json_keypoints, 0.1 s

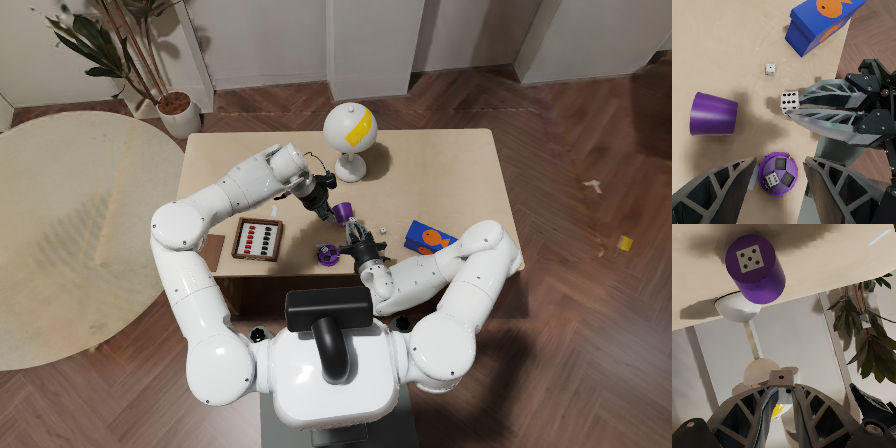R 449 -88 157, 96 22 -17, -16 94 29, 17. L 462 -17 201, -9 -44 -89, -93 -28 23, 35. Camera -133 0 1251, 47 -3 -88, -6 -100 0
{"right": {"points": [333.1, -113.9, 177.1, 451.5, -105.3, 151.5, 445.5, -70.4, 162.2]}, "left": {"points": [472.0, 35.9, 307.9, 436.3, -24.7, 206.9, 487.2, -9.5, 194.5]}}

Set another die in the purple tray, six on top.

{"right": {"points": [332.3, -96.0, 170.5, 450.8, -78.5, 156.8, 446.2, -57.5, 161.9]}, "left": {"points": [472.1, 36.4, 307.7, 436.5, -24.3, 206.8, 487.0, -9.3, 194.5]}}
